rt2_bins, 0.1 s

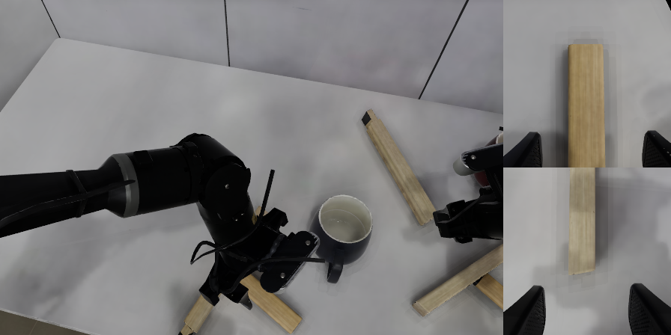R 374 -254 82, 41 27 -87, 52 -86 -2, 47. L 206 4 71, -15 -29 -95, -90 43 1, 56. Camera 30 -29 625, 54 14 -83, 25 -97 0

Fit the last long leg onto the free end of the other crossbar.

0 132 130 121 128 128 127 131 126 126 122 128 128 128 110
